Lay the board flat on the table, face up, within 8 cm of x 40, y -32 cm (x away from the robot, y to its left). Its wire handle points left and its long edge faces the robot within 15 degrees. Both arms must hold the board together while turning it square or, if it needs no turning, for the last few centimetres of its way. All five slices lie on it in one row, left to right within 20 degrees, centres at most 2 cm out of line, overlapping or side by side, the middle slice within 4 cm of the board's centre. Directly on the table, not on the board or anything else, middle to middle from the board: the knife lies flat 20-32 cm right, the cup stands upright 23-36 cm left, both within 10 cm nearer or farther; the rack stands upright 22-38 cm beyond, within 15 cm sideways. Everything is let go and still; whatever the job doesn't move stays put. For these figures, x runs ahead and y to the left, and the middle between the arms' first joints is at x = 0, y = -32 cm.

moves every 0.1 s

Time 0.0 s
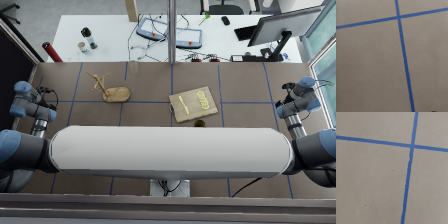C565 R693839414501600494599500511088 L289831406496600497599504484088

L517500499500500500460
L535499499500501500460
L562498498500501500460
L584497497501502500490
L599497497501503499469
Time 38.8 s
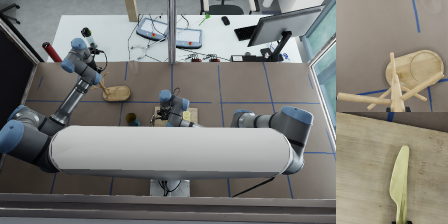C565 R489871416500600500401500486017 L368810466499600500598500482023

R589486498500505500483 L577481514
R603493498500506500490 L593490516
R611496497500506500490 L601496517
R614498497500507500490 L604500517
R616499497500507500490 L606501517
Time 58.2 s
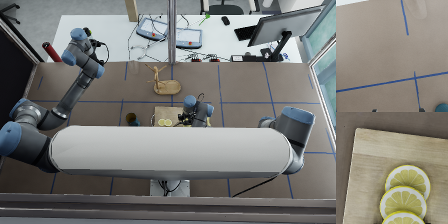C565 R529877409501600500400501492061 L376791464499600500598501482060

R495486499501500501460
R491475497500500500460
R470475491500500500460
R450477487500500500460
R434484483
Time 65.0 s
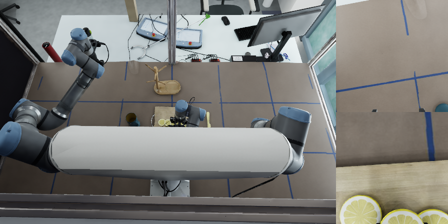C565 R514874400500600500401500512057 L376791464499600500598501482060

R500497501500500500519
R500495501500500500519
R500486501500500500519
R500477501500500500519
R515464501500500500518
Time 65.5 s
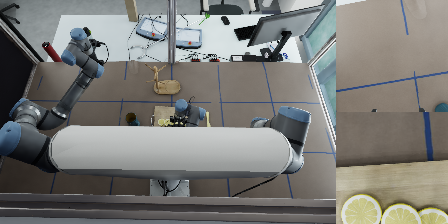C565 R514873400500600500401500512074 L376791464499600500598501482060

R529455501
R553454501
R573456500
R587458500
R595460500
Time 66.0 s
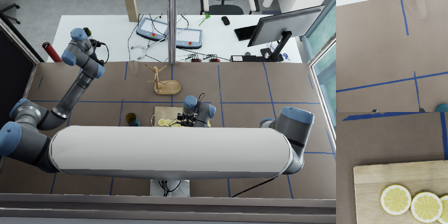C565 R530859400500600500401500512076 L376791464499600500598501482060

R599461500
R601462500
R599463499
R598463499
R584468499
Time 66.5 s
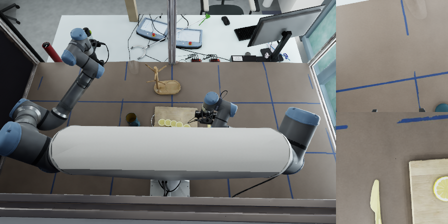C565 R559848399500600500401500512076 L376791464499600500598501482060

R572473499
R549481499
R531487499
R517492500
R509495500
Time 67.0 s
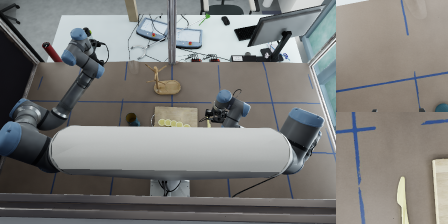C565 R574843399500600500401500512076 L376791464499600500598501482060

R504497500
R502498500
hold
hold
hold
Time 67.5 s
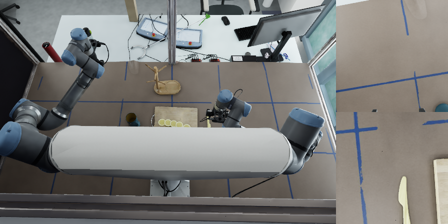C565 R575842399500600500401500512076 L376791464499600500598501482060

hold
hold
hold
hold
hold
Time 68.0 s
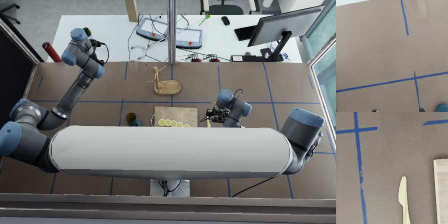C565 R575842399500600500401500512076 L376791464499600500598501482060

hold
hold
hold
hold
hold
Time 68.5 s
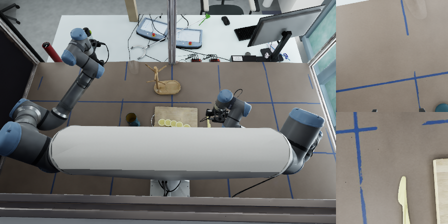C565 R574842399500600500401500512076 L376791464499600500598501482060

done
